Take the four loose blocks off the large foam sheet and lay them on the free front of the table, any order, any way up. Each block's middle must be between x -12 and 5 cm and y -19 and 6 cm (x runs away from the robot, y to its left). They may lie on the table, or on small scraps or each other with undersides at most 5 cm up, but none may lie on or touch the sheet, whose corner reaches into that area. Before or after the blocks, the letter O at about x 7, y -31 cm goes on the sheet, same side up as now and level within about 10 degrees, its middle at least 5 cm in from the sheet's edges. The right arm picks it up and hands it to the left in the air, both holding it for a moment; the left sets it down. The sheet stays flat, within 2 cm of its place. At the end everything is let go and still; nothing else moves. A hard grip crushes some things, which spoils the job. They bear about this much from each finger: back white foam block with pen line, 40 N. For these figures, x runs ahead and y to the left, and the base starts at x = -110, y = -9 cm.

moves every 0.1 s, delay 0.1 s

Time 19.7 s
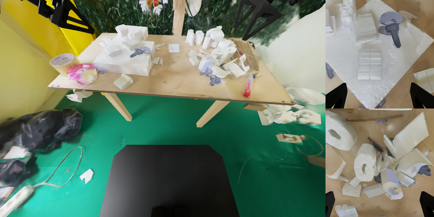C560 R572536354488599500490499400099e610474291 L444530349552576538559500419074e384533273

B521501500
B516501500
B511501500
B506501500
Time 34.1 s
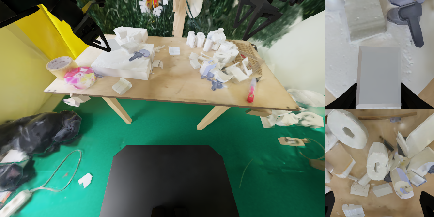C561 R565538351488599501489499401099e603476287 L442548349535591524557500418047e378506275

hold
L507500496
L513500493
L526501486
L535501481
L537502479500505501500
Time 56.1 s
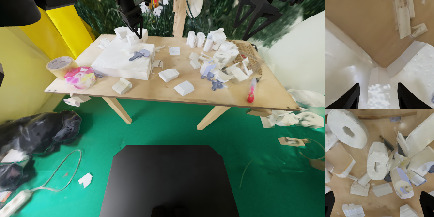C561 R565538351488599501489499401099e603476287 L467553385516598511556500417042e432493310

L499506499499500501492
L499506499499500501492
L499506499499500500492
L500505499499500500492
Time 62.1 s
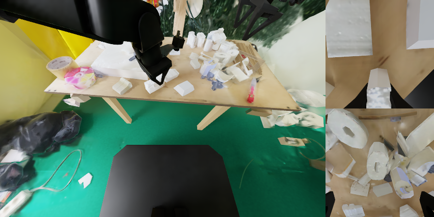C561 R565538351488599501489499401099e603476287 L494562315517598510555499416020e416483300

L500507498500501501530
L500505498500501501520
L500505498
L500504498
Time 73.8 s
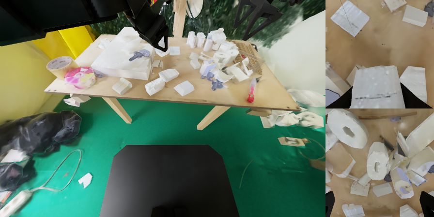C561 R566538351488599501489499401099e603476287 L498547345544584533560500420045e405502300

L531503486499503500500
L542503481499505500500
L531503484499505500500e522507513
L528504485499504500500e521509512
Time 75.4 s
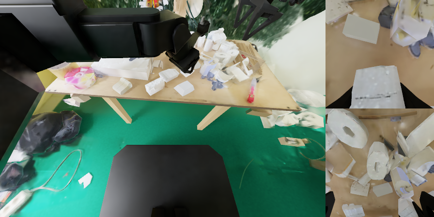C561 R565538351488599501489499401099e603476287 L523562335546584530555500417049e425513311

L503506498499501501520
L502504499
L502504498
L502504498
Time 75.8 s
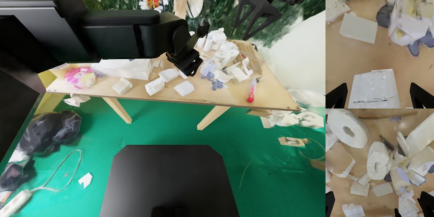C561 R565538351488599501489499401099e603476287 L523563334546584530555500416073e425514311

L502504499
L501497499
L499490499
L497474498
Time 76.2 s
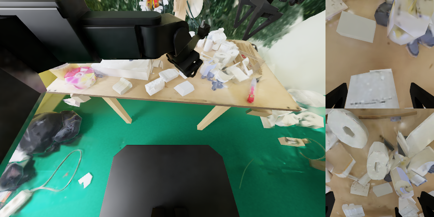C561 R565538351488599501489499401099e603476287 L523564334545585529554500416073e425513312

L495461496
L491452497503502496500
L486456495503503494500
L473468496504505491500e458504483
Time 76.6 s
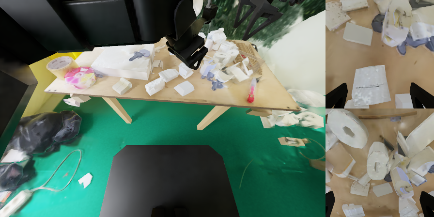C561 R566538351488599501489499401099e603476287 L522552332547584528552499415073e422508310

L469473494505508488500e450513478
L463482493504508486500
L461487492504509486500
L474492495503505491500
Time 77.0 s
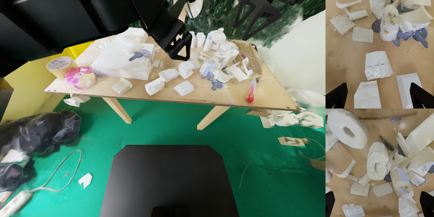C561 R565538351488599501489499401099e603476287 L511543329563573526540498408073e405512302

L473491496503505491500
L473487491505510487500
L471492499502503491500e470516474
L472494501501502492496e475515476
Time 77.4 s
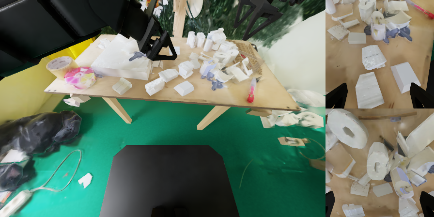C561 R566538351488599501489499401099e603476287 L501540326576562521529498404073e392517292

L480489495503507489500
L472491501502504491500
L478495506501499495500
L485494503501500495500
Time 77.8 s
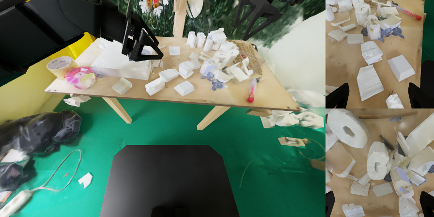C561 R565538351488599501489499401099e603476287 L494537324584552515519498402070e384521284

L486494499502503495500
L483494503501501495500
L485494504501500496500
L487495502501500496500
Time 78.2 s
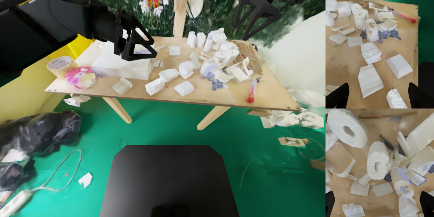C561 R565538351488599501489499401099e603476287 L490536323587547512514499401070e381522281

L488495502501500496500
L487496502501500497500
L488495502501500497500
L490496503
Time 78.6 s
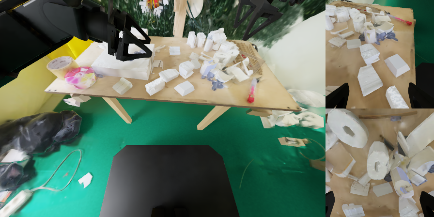C561 R565538351488599501489499401099e603476287 L488535323590543510511499401070e379523279

L493497503
L495497502
L495497502
L495497502
L495497502
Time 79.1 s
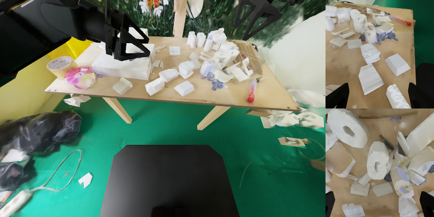C561 R565538351488599501489499401099e603476287 L486535323590542510511500401070e379523278

L496498501
L498499500
hold
hold
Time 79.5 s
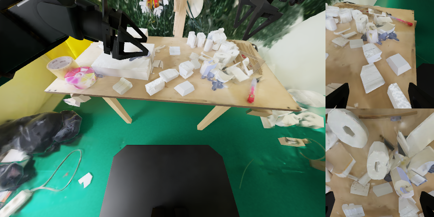C561 R565538351488599501489499401099e603476287 L485534323590542511513500401070e378523277

hold
R498509500500500500495
R497519500500501499495
R494532498499500500492
R492541495498499500492e510527508
R494536494498500501492e511526507
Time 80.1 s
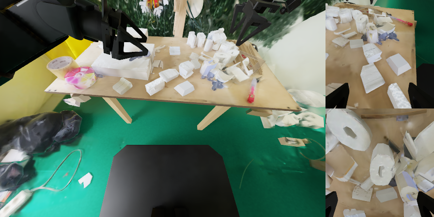C561 R564544352490599503488502401090e603479289 L485534323590542511513499401070e378523277

R495534495498500502492
R496533497499500501492
R496530497499499500492
R497526494498499500492
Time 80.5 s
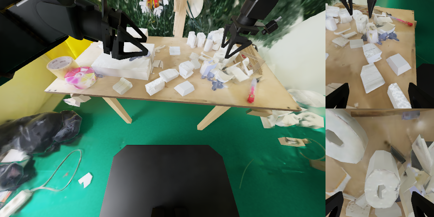C561 R563557352490599502487501401077e606487291 L485534323590542511513499401070e378523277

R498512496499500501492e505513501
R499505497499500501492e505509500
R500504498499500501492
R501503498499500500492
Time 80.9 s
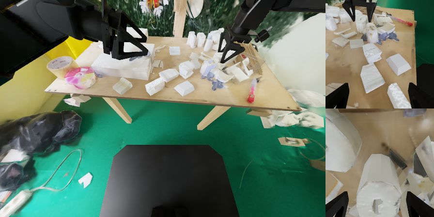C561 R562561352489599502487500401065e606491293 L485534323590542511513499401070e378523277

R501503498500500500492
R501503498500500500492
R501503498499500500492
R500502498499500500492
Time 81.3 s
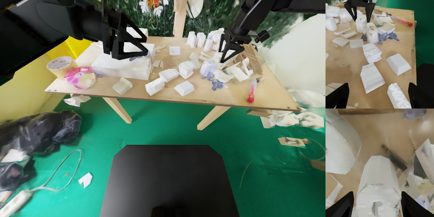C561 R562562352490599502487500401053e607491292 L485534323590542511513499401070e378523277

R500501499500500500492
R500500499500500500492
R500500499500500500492
R500500500500500500492
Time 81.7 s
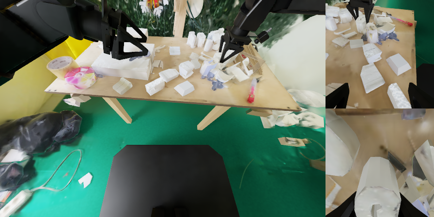C561 R562562351489599501488500401042e607491292 L485534323590542511513499401070e378523277

R500499500500500500492
R501500500500500500492
R501500500500500500492
R500499500500500500495
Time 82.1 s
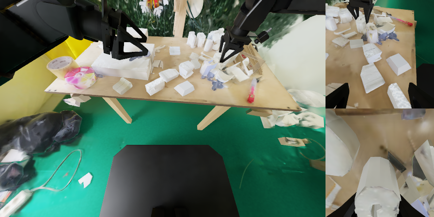C561 R562562351489599501487500401039e607491292 L485534323590542511513499401070e378523277

R500499500500500500506
R500493500
R499488500
R498472501
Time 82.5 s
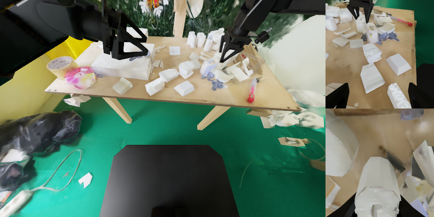C561 R562562351489599500487499401039e607491292 L485534323590542511513499401070e378523277

R497457503
R497449506503500500500
R497451506
R497470507
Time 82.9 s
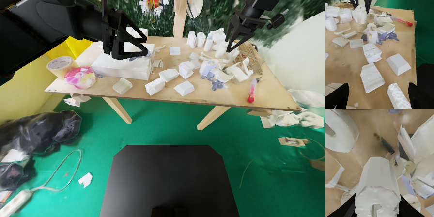C561 R561549349488599499487497401039e606485290 L485534323590542511513499401070e378523277

R497485507503500499500
R498495505
R499496504
R499496504
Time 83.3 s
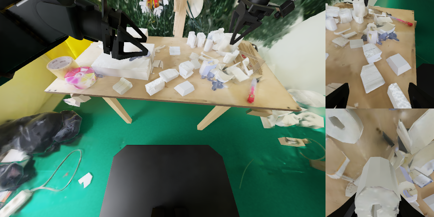C561 R561544350488599500487499401039e605482289 L485534323590542511513499401070e378523277

R499496504
R498497503
R499497502
R500497501
R500497501
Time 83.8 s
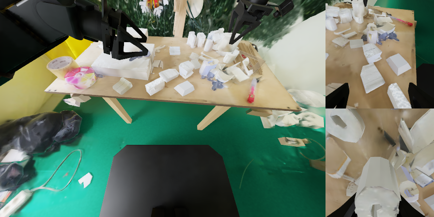C561 R561544351488599501487499401039e605482290 L485534323590542511513499401070e378523277

R500498501
hold
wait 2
R494498498
R489496495
